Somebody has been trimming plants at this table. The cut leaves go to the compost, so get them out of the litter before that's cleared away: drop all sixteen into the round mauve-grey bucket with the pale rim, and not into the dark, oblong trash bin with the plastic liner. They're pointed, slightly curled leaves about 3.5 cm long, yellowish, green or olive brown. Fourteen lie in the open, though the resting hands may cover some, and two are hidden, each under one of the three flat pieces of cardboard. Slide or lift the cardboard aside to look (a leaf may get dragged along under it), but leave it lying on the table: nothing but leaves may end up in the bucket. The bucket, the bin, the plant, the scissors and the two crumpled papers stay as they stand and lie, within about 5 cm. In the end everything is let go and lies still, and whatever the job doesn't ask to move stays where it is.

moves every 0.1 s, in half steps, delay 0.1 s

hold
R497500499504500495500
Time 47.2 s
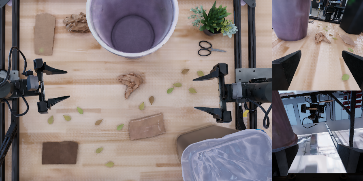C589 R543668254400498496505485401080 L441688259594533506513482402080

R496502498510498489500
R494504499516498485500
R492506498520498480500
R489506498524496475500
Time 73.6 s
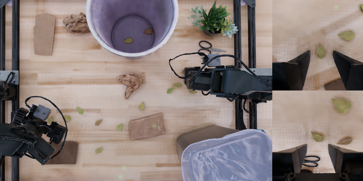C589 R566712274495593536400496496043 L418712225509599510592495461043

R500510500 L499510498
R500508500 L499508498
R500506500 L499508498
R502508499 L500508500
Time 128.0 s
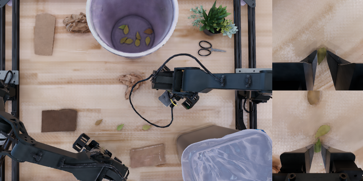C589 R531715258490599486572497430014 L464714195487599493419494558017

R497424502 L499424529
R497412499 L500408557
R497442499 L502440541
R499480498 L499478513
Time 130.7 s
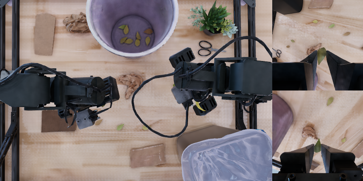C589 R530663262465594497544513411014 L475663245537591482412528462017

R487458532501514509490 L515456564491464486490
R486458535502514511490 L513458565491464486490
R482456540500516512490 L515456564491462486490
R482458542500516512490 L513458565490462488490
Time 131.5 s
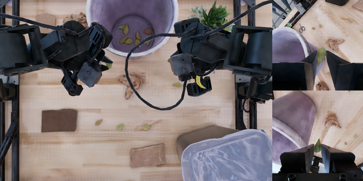C589 R523646278452588507522520404014 L482646272558581497449534421017

R474458559501520513490 L513458565490462488490
R475458561501520513490 L513458565491462486490
R475460561501520513490 L513460565491462486490
R473458562502520515490 L512460568490464488490
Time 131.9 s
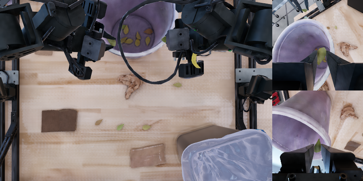C589 R518638290446583515507522403014 L485638285565576509475532409017

R473458562502520515490 L513458565490464488490
R474458559501520513490 L513458565490464488490
R478466552500516512490 L511466555492468491490
R484470541501512509490 L508472547495474492490
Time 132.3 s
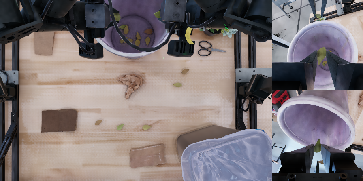C589 R513630304441577525489523403014 L488629300567571523505527404017

R491484523500506504519 L505486523497486495516
R496496505501502502519 L503496508499496498516
R500500500500500500516 L500500500500500500514
hold
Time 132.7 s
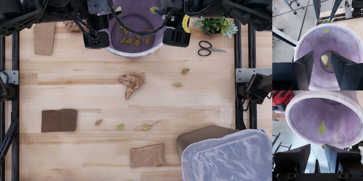C589 R512629306440576527487523404031 L489628303566570526511525404031

hold
hold
hold
R514486481496502505512 L480486510497492495512
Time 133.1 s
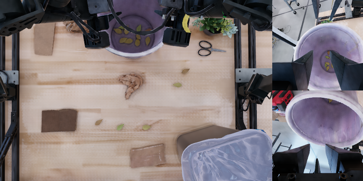C589 R512628307440576527486523404031 L489628303566570526511525404031

R531470464493504512512 L459472521495482489512
R542458450492504514508 L442458532492474484508
R545454448491504515500 L439456534491474482500
R546454445491504515500 L437454535491472482500
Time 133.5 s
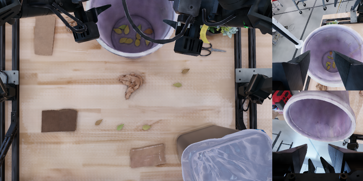C589 R518622299436572525482518403043 L481622307568566532525521405043

R546454445491506515500 L437456535491472482500
R546454445491504515500 L438454532491474482500
R547454444489504516500 L435454536491472482500
R529472467495504510500 L461472520494484490500
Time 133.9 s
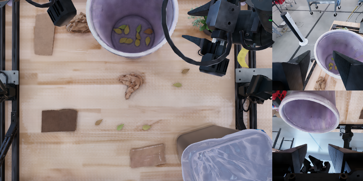C589 R527613288429567523478510403043 L468612315568560542545511412043

R510490489 L487490506498494497500
hold
hold
hold
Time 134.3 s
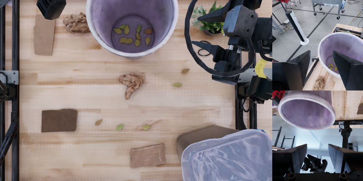C589 R530611285427564523476508403043 L465610317568558545550508414043

hold
L497530518492494505500
L487606565473478517500
L461706617448456533500
L414786637425438543500
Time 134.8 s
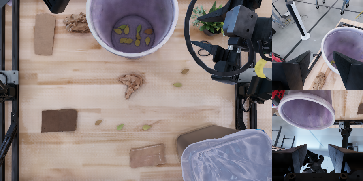C589 R529611285427564523476508403043 L462623325558568544558502419043

L433688581451458527500
L400696559446452527500
L350738541430434532500
L379686525445448525500
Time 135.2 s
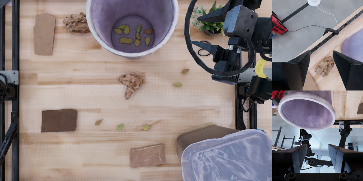C589 R529611285427564523476508403043 L443668342526593525585490448043

L386652492452454521500
L388636474455456519500
L394624468457458518500
L457548485482482509500
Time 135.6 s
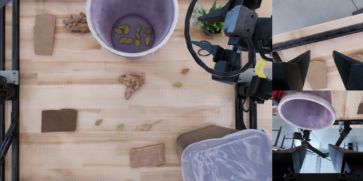C589 R529611285427564523476508403043 L417702340505600494599494485043

L496504498
hold
hold
hold
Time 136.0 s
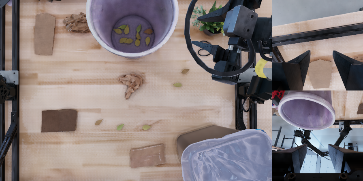C589 R529611285427564523476508403043 L415705339503599490599496489043

L499504498500500500506
L500506496502500499506
L500508496
L498508494
L498508494
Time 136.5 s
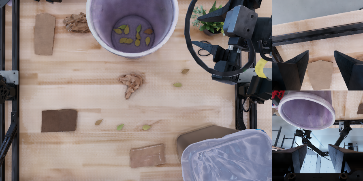C589 R529611285427564523476508403043 L414706338503599491599496489049

L498508494
L500506496
L498508497
L498508497
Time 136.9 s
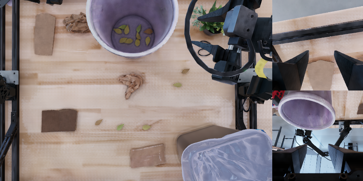C589 R529611285427564523476508403043 L414708337503599491599496489049

L498508494
L497506495
L498506494
L498508494
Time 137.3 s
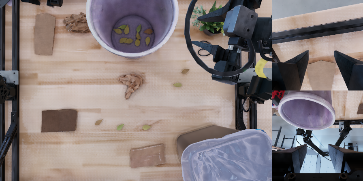C589 R529611285427564523476508403043 L413709336503599491599496489049

L498508494
L498508494
L498508497
L500508496
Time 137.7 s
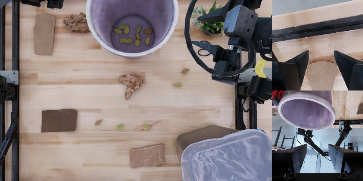C589 R529611285427564523476508403043 L413711335503599491599496489049

L498508494
L498506494
L498506494
L500508496
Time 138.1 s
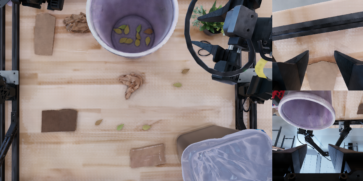C589 R529611285427564523476508403043 L413712334503599491599496489049

L498508497
L498506494
L499506498
L500508500
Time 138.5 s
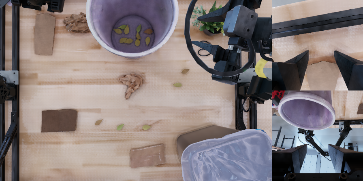C589 R529611285427564523476508403043 L412714333503600491599496489049

L500510500
L499510498
L500508500
L500500500
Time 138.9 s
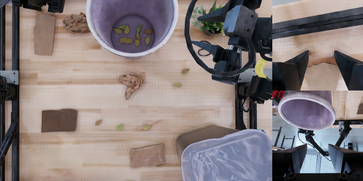C589 R529611285427564523476508403043 L412715333503600491599496489049

L500500500
L501500502
hold
hold
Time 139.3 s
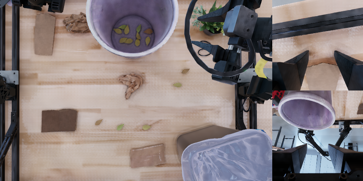C589 R529611285427564523476508403043 L413715333503600491599496489049

hold
L500498500
L499496498
L499498487
L498498475
L497500469
L498500471
L498500478
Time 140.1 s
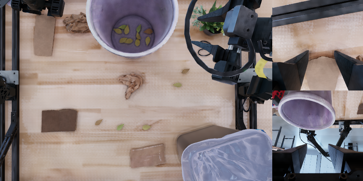C589 R529611285427564523476508403043 L412714328503600491599496489049

L498500478
L497498473
L500498469
L500500469
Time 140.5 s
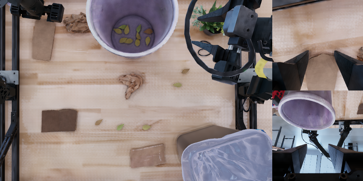C589 R529611285427564523476508403043 L412714322503600491599496489049

L498500478
L497500476
L497498473
L500500469
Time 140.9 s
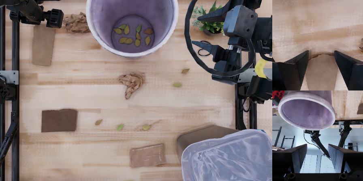C589 R529611285427564523476508403043 L411714317503600491599496489049

L500500469
L499500477
L498500478
L497500473
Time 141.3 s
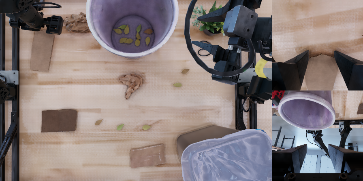C589 R529611285427564523476508403043 L411714313503600491599496489049

L498498471
L498500471
L499500477
L498500475
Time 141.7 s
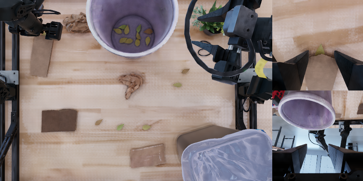C589 R529611285427564523476508403043 L411714307503600491599496489049

L498498475
L497500469
L498500471
L498500475
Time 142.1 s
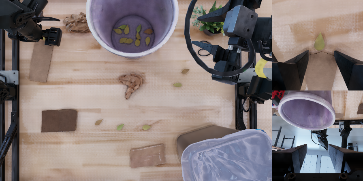C589 R529611285427564523476508403043 L410714302503600491599496489049

L498500475
L499500472
L497502469
L496502467
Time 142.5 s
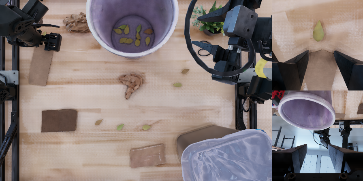C589 R529611285427564523476508403043 L410714297503600492599496489049

L497502473
L499484506
L501466535
L503448572
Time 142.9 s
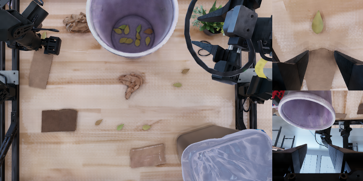C589 R529611285427564523476508403043 L410712296503600491599496490049

L505442589
L503462560
L500488519
hold
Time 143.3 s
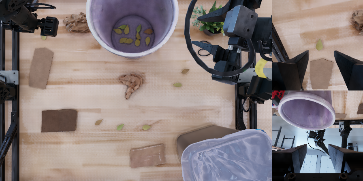C589 R529611285427564523476508403043 L411704308504600491599495489049

hold
hold
R485510495501494497500
R443536482501480490500
R389578457502460480500
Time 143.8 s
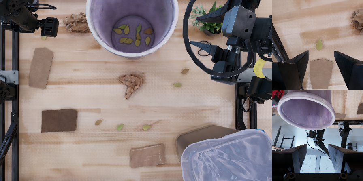C589 R527612284427565521479508403043 L411704308503600491599496489049

R348626426502440473500
R335666389502426470500
R342700356502418470500
R370724329503414472500
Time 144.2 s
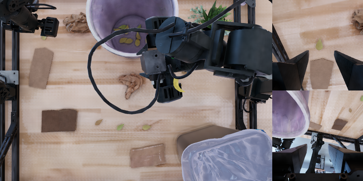C589 R497639268438578492523509403043 L411704308503600491599496489049

R411734319503416475500
R454726323499422477500
R488698344497434481500
R509654380496450486500
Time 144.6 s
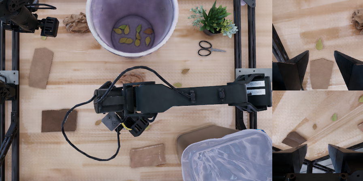C589 R480690228469587461576498435043 L411704308503600491599496489049

R514596429499470491500
R507538474501488497500
R500506496
hold
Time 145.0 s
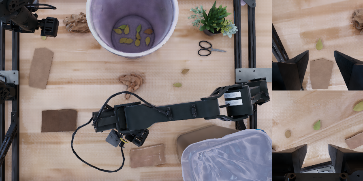C589 R482702219478588457584495446043 L411704308503600491599496489049

hold
hold
hold
R501514502 L499508498500500500495
R503526501 L499516498502500499495
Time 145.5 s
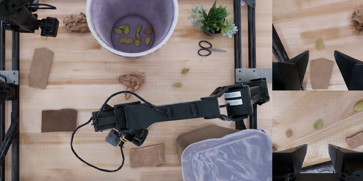C589 R481702219477587457584495446043 L411704308503600491599496489048

R503530501 L499522498
R501532502 L497522499
R501530502 L497522499
R502526499 L496520498
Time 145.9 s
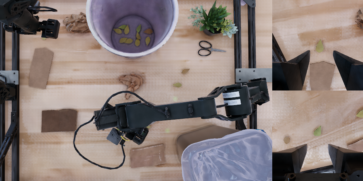C589 R482707220477587457584495446043 L410708308504600492599495489045

R500526500 L499520498
R500528500 L499520498
R501532502 L500520500
R503520501 L500514500
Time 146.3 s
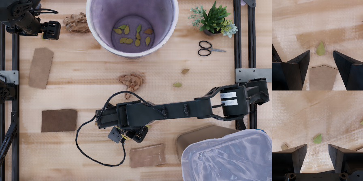C589 R482713220477587457584495446043 L410712307504600492599495490045

R500514500 L500512500
R500512500 L499514498
R500508500500500500460 L499510498498500501460
R500506500499500498460 L499504498498500501460
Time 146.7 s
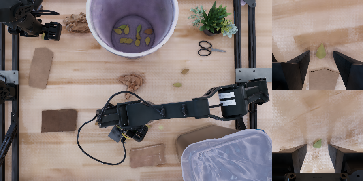C589 R482715220477587457584496446037 L410714308504600492599496490038

R500504500499500498469 L500502500499500498468
R502504499500500500485 L500502500499500498483
R503504501500500500486 L500502500500500500484
R503504501501500497486 L499502498500500500484
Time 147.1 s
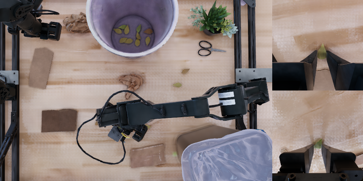C589 R481715220476587457584496445015 L410715308504600491599495490017

R504478500 L499478498
R502452499 L499454498
R499424529 L501426502
R496406557 L502412499
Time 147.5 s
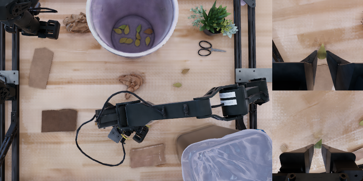C589 R482710220479588457584494446015 L410709308504600492599495490016

R497440544 L502442499
R500480514 L500482500
hold
hold
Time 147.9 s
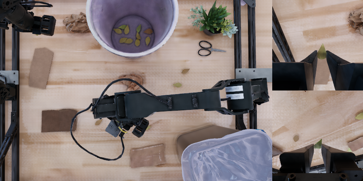C589 R482700227478587457584494446015 L410699308504600492599495490016

hold
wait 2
R498472501500508504490 L500472500505504497490
R498444501502514506490 L502444499509508492490
R502412511504524510490 L503414501515510486490
